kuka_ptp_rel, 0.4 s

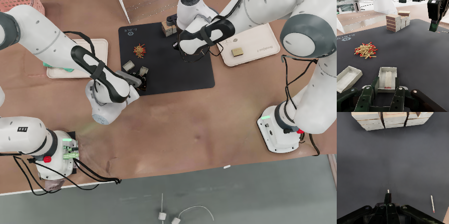R joints 46 24 -2 -124 2 148 27, 402 -128 45, 0 1 -100, 29 -96 0, 1. L joints -4 42 -51 -150 152 109 -147, 307 99 17, 73 -46 -50, -53 -85 0, 32. Camera -163 3 1040, 25 -2 -97, -11 -99 -1

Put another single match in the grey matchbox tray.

R: PTP_REL {A1 10.73, A2 7.30, A3 -2.81, A4 15.04, A5 2.37, A6 -7.63, A7 33.87}
R: GRIP(0.0)
L: GRIP(32.1)
